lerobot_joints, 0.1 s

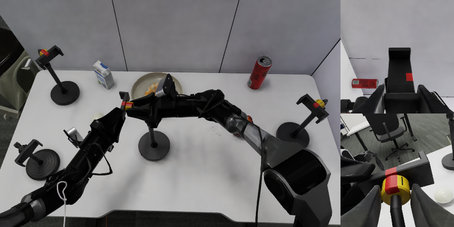R joints 31 117 -87 -87 -55 89, 347 115 263, 4 98 -18, 93 -10 -35, 28. L joints -26 70 -20 -1 -47 -89, 319 152 266, 90 -43 0, 0 1 100, 30. Camera -9 -4 846, 51 2 -86, 4 -100 -1
{"right_j1.pos": 31.4, "right_j2.pos": 116.8, "right_j3.pos": -87.0, "right_j4.pos": -87.3, "right_j5.pos": -54.5, "right_j6.pos": 89.1, "right_grip.pos": 28, "left_j1.pos": -26.1, "left_j2.pos": 70.0, "left_j3.pos": -20.0, "left_j4.pos": -1.4, "left_j5.pos": -47.0, "left_j6.pos": -88.6, "left_grip.pos": 30}

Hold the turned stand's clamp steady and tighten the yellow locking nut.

{"right_j1.pos": 31.0, "right_j2.pos": 117.1, "right_j3.pos": -87.4, "right_j4.pos": -86.7, "right_j5.pos": -55.5, "right_j6.pos": 96.3, "right_grip.pos": 43, "left_j1.pos": -26.3, "left_j2.pos": 70.1, "left_j3.pos": -19.9, "left_j4.pos": -1.0, "left_j5.pos": -47.3, "left_j6.pos": -88.6, "left_grip.pos": 19}
